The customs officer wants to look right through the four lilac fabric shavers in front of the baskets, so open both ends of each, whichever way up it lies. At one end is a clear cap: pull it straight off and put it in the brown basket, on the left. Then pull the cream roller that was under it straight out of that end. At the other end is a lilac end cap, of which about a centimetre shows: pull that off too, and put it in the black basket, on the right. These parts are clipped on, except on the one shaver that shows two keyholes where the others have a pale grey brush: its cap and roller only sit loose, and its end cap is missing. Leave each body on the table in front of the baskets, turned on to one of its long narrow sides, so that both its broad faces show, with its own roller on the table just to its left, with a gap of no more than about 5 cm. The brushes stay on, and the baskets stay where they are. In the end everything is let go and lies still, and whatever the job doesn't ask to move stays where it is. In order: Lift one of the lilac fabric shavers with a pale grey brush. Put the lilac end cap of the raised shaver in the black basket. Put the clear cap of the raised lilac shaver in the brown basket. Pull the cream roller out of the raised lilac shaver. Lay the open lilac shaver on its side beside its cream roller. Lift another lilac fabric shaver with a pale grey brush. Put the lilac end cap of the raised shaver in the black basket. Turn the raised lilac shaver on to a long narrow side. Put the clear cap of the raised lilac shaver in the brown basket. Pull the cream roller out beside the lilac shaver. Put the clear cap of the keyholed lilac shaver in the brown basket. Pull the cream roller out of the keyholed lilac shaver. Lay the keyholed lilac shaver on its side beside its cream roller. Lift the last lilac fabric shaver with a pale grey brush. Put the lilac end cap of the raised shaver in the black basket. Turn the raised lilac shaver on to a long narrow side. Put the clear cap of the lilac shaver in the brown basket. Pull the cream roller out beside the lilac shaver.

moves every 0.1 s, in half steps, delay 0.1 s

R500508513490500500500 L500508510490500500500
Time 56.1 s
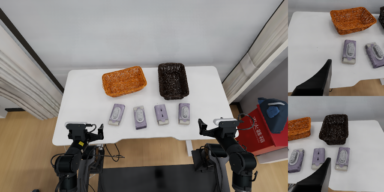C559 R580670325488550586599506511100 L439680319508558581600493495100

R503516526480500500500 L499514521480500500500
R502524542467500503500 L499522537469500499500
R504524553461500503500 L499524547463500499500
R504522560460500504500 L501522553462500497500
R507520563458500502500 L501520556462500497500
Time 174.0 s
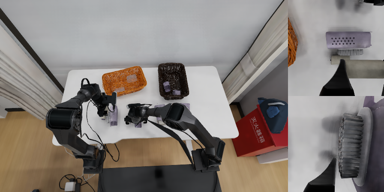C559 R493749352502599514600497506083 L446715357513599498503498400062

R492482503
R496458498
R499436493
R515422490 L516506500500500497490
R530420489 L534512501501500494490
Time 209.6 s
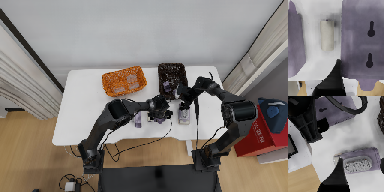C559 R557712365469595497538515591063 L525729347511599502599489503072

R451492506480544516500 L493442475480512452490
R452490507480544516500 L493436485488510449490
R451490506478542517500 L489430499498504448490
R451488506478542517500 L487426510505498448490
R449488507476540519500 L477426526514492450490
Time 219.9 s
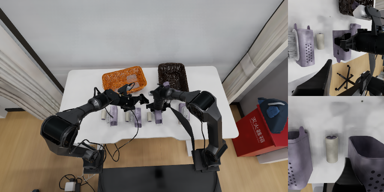C559 R526736362502600497600499506042 L498695353567572520573431501099

R504556502
R504552502
R506548501
R504530502
R504516502
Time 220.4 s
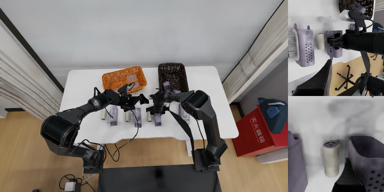C559 R526745362501600498600499506042 L498695353567572520573431501099

R504506502500500503517
R506506501498500501517
R506506501498500501514
R503506500
R502504499
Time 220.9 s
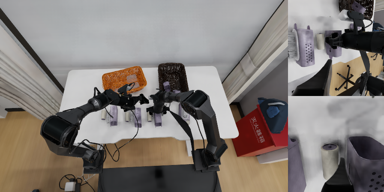C559 R527746362501600498600499507058 L498695353567572520573431501099

hold
hold
R500476497
R499450498
R518424504503502500540
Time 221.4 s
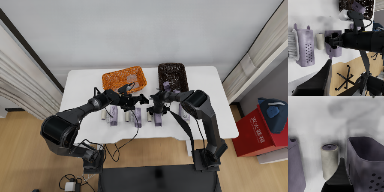C559 R527745362500600498600500507058 L498695353567572520573431501099

R537406509504504499540
R564428513507508499527
R582456514508508497508
R588478515508508497500
R587484520510506497500
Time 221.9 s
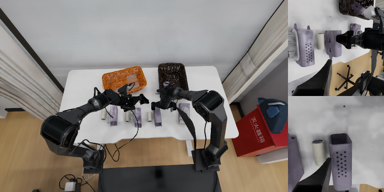C559 R539732364500600500600500500099 L498695353567572520573431501099

R584482526512506499500
R582482527513506497500
R582482527513506497500
R584482526514506499500
R581484525513506500500
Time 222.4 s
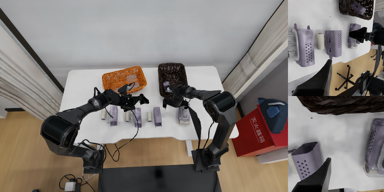C559 R556730368501600506600500492099 L498695353567572520573431501099

R555488518510502500500
R545488515509500498500
R542488515509502498500
R545488515509502498500
R540488515507502499500
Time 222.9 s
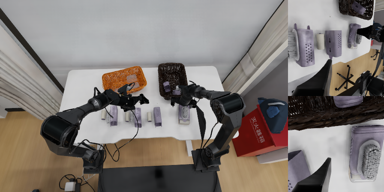C559 R566729370501599510599500489099 L498695353567572520573431501099

R531488514506500498500
R526490510
R522490508
R520490510506498498500
R519490508506500498500
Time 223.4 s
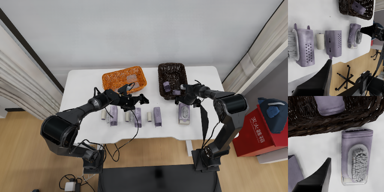C559 R572728372502599512599500487099 L498695353567572520573431501099

R519492508507500499500
R519492508
R512492509
R506492508
R502492506
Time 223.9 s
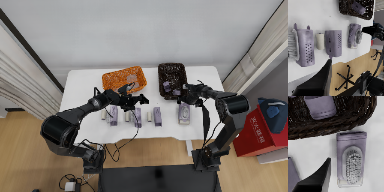C559 R575728372502599514599500486099 L498695353567572520573431501099

R502492506
R501492504
R501492504
R501494504
R500496503
hold
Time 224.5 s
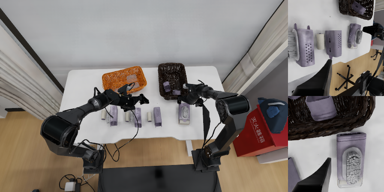C559 R575727373501599515599501487099 L498695353567572520573431501099

hold
hold
hold
R498522504
R496544508
R495566509
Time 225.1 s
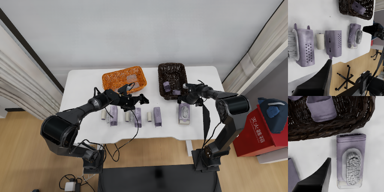C559 R575728374502599516599501488099 L498695353567572520573431501099

R495578507497498500500
R497576505
R497570505
R497564505
R498558504
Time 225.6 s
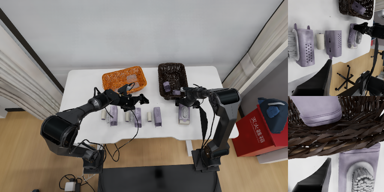C559 R575741376502599516599500489099 L498695353567572520573431501099

R500540503
R498522501
R498510501500502500460
R498506501500502500460
R500506500498502501460
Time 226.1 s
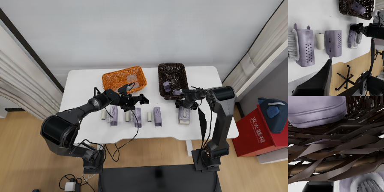C559 R575746376502599516599500489078 L498695353567572520573431501099

R499506498498500501460
R497506500498502501460
R500506500498502501460
R500480500
R500456500
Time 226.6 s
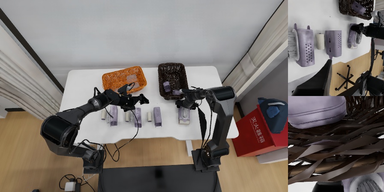C559 R575746376502599516599500489071 L498695353567572520573431501099

R493430491497502502490
R484410487498506507490
R483426488498506507490
R466440476496508514490
R449448464495512522490
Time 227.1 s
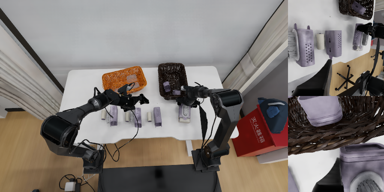C559 R573736375499599514599503485071 L498695353567572520573431501099

R446454461493512523490
R437458458490514526490
R428460457488512527490
R432462462490510526490
R425460470490510529490
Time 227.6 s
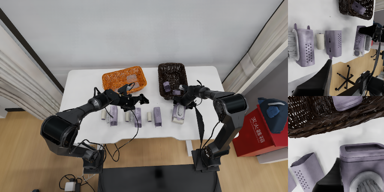C559 R560728369482598511594520474071 L498695353567572520573431501099

R421460474490510529490
R418460480490508529490
R413458493491506530490
R409456501494506531490
R407458502494506531490
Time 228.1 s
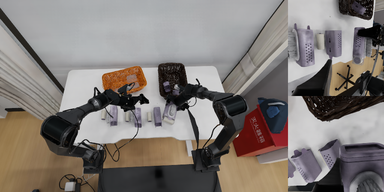C559 R544723367465593507587535465071 L498695353567572520573431501099

R407464505491504530490 L502492496497496500487
R407464508491504530490 L503484495493492498487
R409464508491502530490 L503478495490488497493
R436470502493500521490 L506480495495494497500
R444470503495500519490 L507480492496496498500
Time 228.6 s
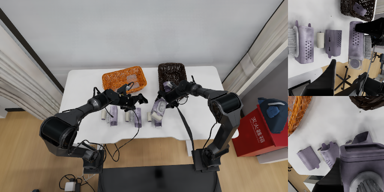C559 R528718370449586505578548460071 L497693353566572521572431509087

R447472504494500518490 L507482492496496498500
R447470504494500518490 L508480494496496498500
R450472501495498517490 L506482495496496498500
R460474498496498514490 L506484495
R466476496497498512490 L505488496
